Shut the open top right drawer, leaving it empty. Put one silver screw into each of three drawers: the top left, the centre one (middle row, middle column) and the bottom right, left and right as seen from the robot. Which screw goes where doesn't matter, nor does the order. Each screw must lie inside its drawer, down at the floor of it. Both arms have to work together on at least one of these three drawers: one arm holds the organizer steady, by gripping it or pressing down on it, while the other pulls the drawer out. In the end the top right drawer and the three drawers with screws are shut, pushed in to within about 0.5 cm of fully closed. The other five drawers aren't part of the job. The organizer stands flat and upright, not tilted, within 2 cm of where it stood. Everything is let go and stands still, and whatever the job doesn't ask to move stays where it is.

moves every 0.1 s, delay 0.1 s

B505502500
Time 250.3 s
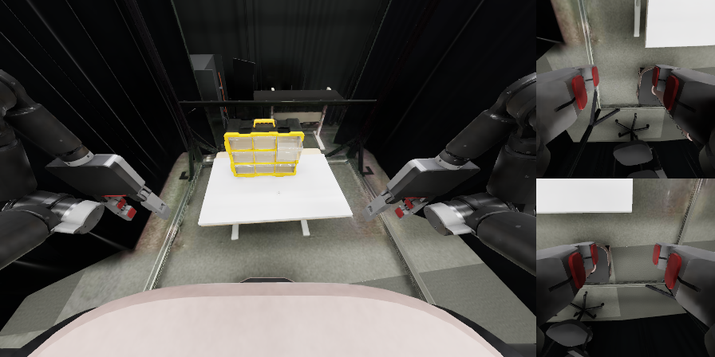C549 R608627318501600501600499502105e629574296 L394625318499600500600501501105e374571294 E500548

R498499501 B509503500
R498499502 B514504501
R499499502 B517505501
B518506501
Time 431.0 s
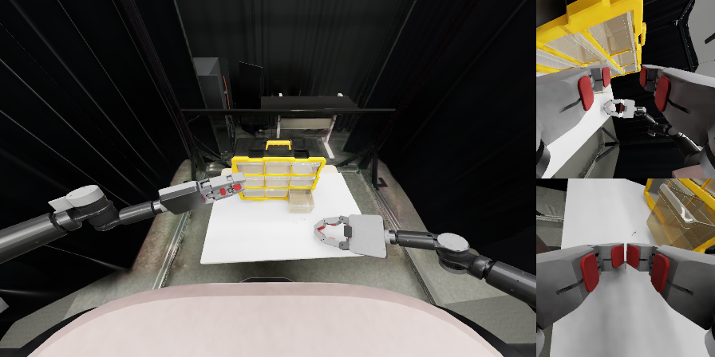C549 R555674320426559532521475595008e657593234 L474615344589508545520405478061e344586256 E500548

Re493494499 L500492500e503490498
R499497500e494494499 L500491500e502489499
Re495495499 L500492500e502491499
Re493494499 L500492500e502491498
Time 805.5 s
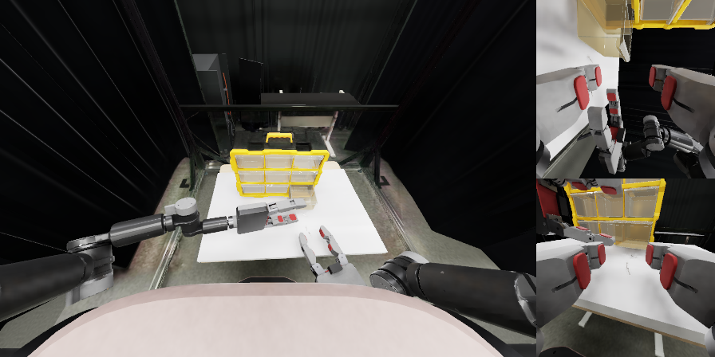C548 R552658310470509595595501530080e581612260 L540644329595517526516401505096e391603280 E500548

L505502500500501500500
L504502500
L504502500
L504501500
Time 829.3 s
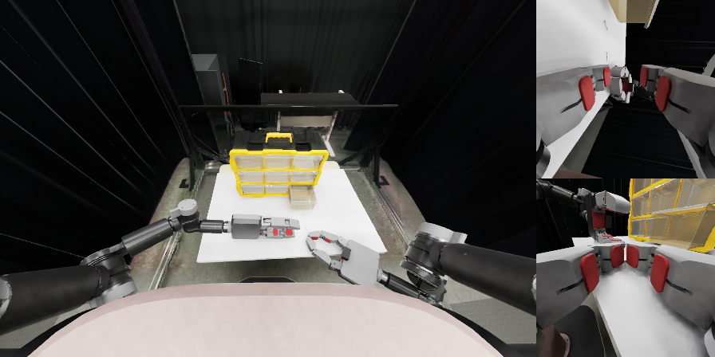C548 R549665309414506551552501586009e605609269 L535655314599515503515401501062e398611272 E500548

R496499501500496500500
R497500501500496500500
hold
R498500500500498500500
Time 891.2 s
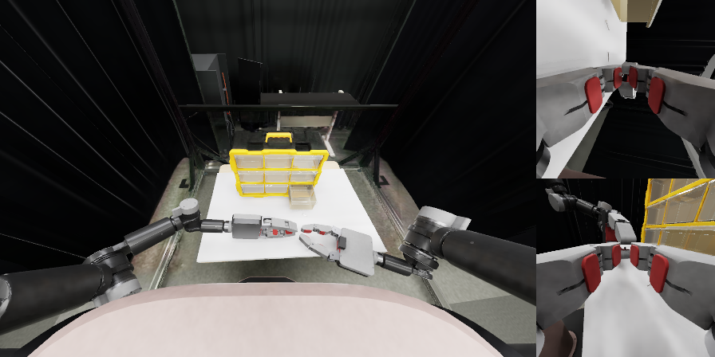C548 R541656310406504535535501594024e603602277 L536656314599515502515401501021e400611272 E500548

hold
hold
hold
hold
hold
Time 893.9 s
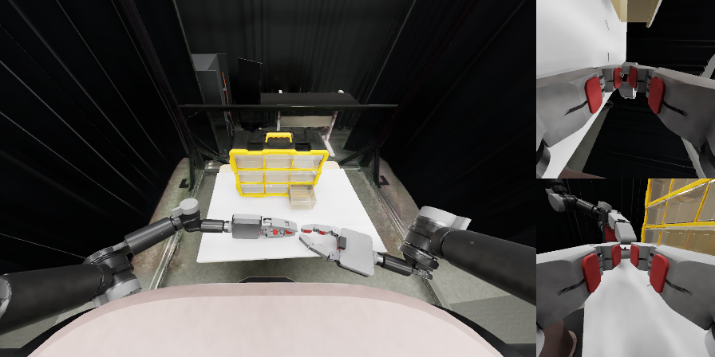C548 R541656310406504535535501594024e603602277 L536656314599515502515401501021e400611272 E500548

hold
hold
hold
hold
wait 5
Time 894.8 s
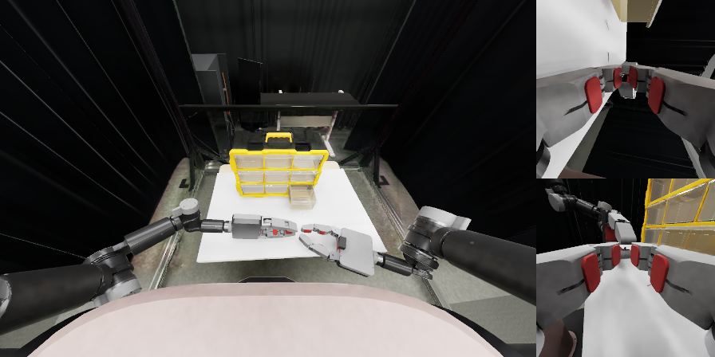C548 R541656310406504535535501594024e603602277 L536656314599515502515401501021e400611272 E500548

hold
hold
hold
hold
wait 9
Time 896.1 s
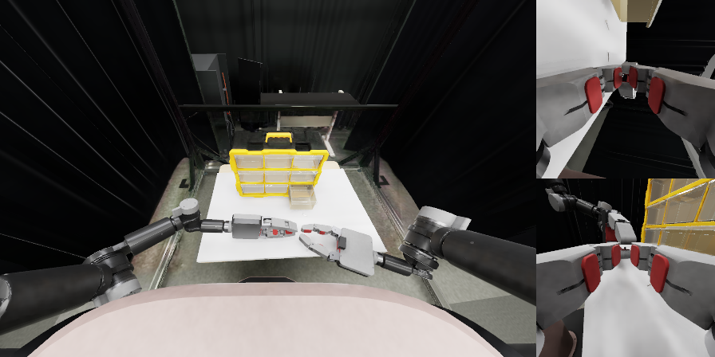C548 R541656310406504535535501594024e603602277 L536656314599515502515401501021e400611272 E500548

hold
hold
hold
hold
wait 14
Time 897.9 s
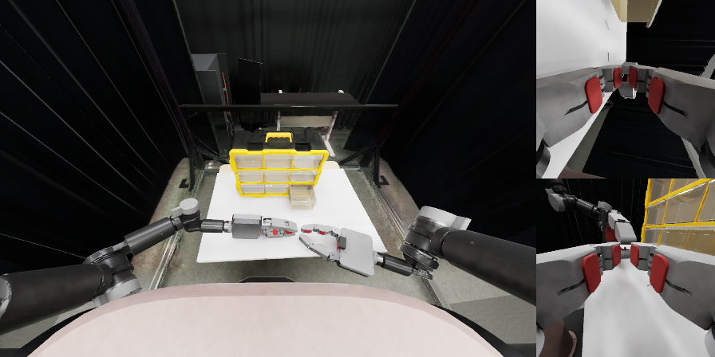C548 R541656310406504535535501594024e603602277 L536656314599515502515401501021e400611272 E500548

hold
hold
hold
hold
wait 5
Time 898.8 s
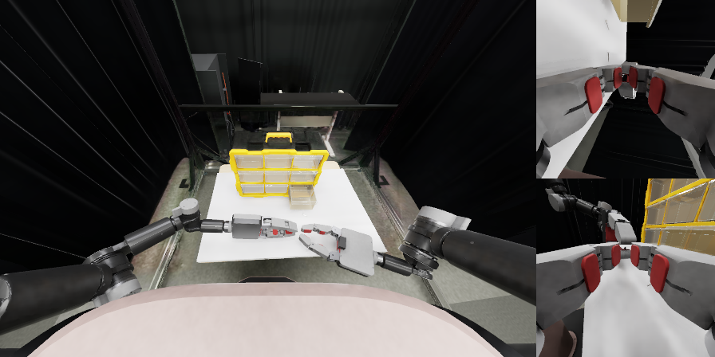C548 R541656310406504535535501594024e603602277 L536656314599515502515401501021e400611272 E500548

hold
hold
L500500500500500500488
L500500500500500500488
hold
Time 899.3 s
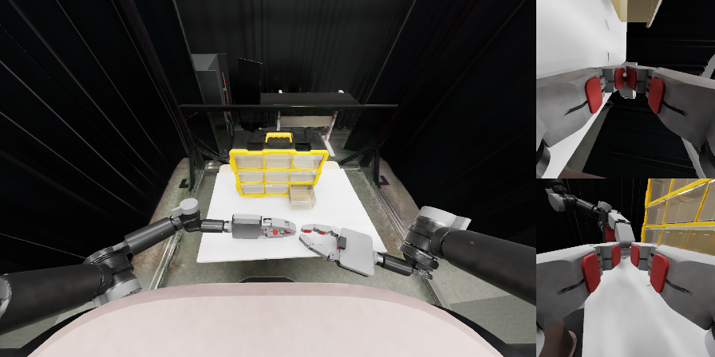C548 R541656310406504535535501594024e603602277 L536656314599515502515401501010e400611272 E500548

hold
hold
hold
hold
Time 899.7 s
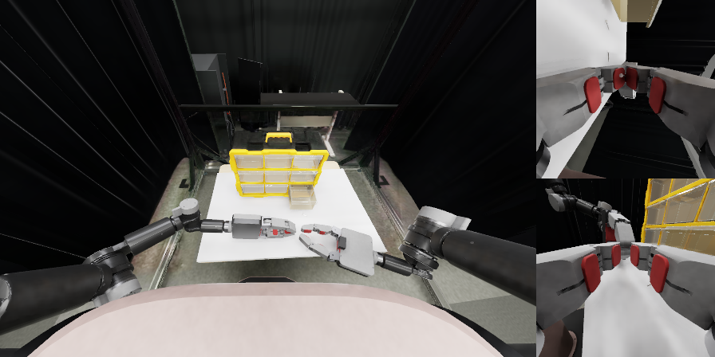C548 R541656310406504535535501594024e603602277 L536656314599515502515401501009e400611272 E500548

hold
hold
hold
hold
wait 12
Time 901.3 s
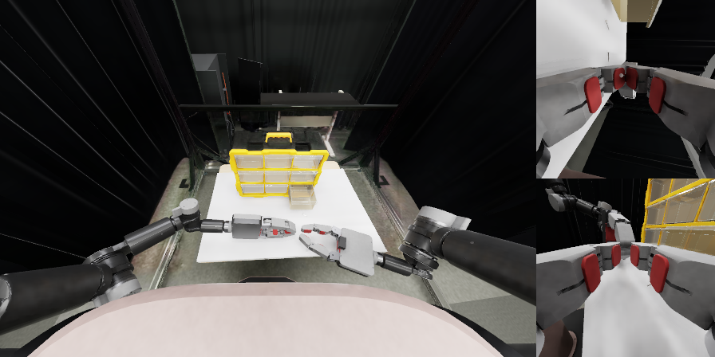C548 R541656310406504535535501594024e603602277 L536656314599515502515401501009e400611272 E500548

hold
hold
hold
hold
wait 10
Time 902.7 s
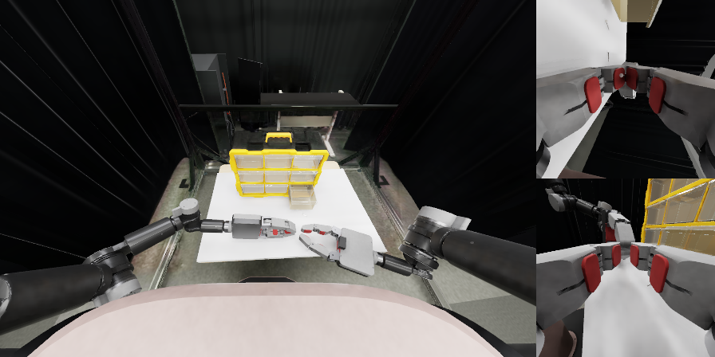C548 R541656310406504535535501594024e603602277 L536656314599515502515401501009e400611272 E500548

hold
hold
hold
hold
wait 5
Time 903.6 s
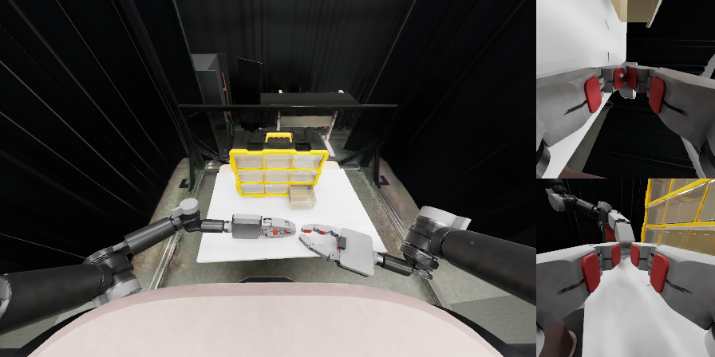C548 R541656310406504535535501594024e603602277 L536656314599515502515401501009e400611272 E500548

hold
hold
hold
hold
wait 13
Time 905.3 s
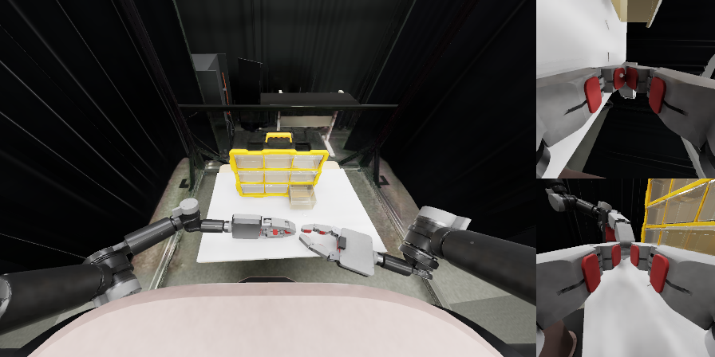C548 R541656310406504535535501594024e603602277 L536656314599515502515401501009e400611272 E500548

hold
hold
hold
hold
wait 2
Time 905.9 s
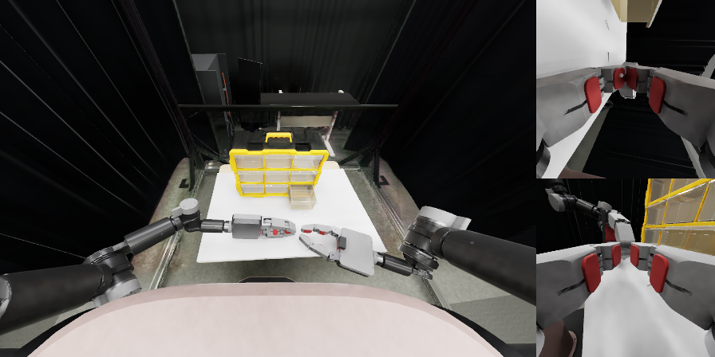C548 R541656310406504535535501594024e603602277 L536656314599515502515401501009e400611272 E500548

hold
hold
hold
hold
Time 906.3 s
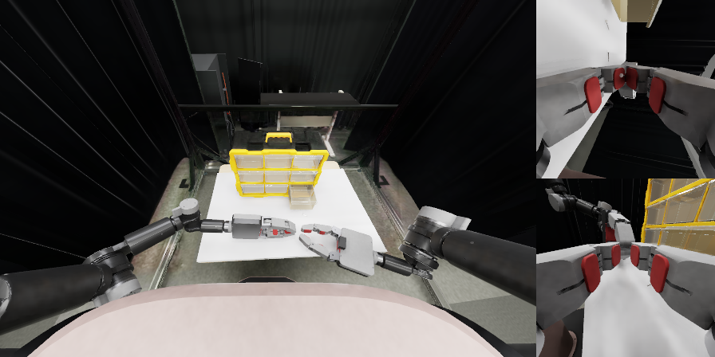C548 R541656310406504535535501594024e603602277 L536656314599515502515401501009e400611272 E500548

hold
hold
hold
hold
hold
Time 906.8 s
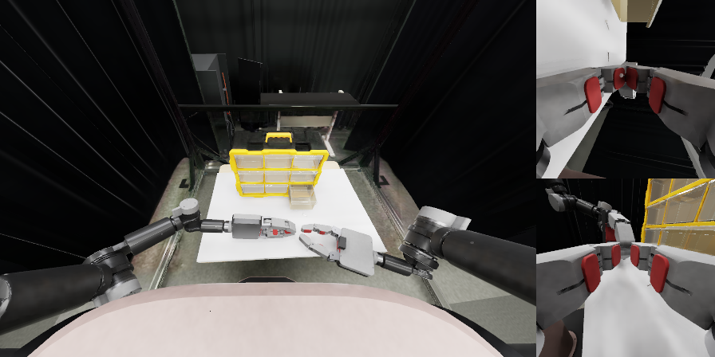C548 R541656310406504535535501594024e603602277 L536656314599515502515401501009e400611272 E500548

hold
hold
hold
hold
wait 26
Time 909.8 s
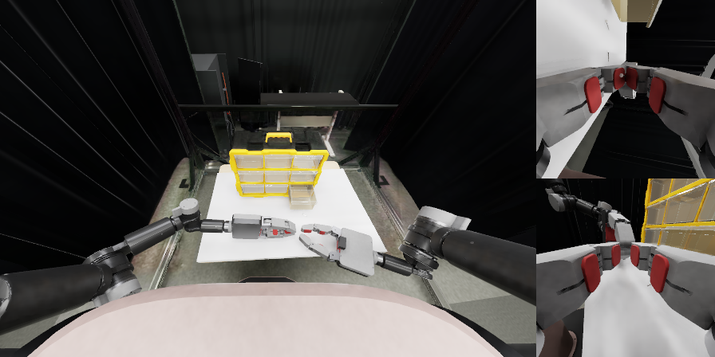C548 R541656310406504535535501594023e603602277 L536656314599515502515401501009e400611272 E500548

hold
hold
hold
hold
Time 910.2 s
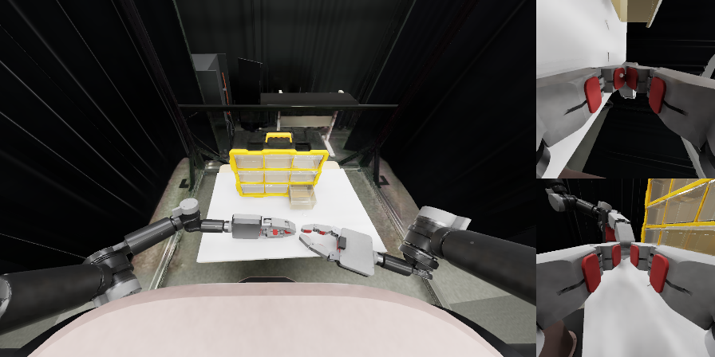C548 R541656310406504535535501594024e603602277 L536656314599515502515401501009e400611272 E500548

hold
hold
hold
hold
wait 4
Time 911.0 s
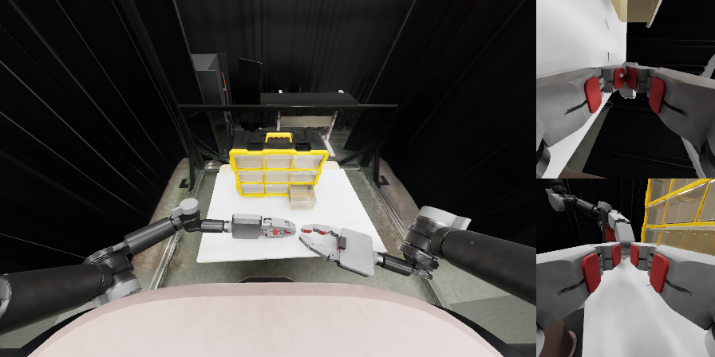C548 R541656310406504535535501594024e603602277 L536656314599515502515401501009e400611272 E500548

hold
hold
hold
hold
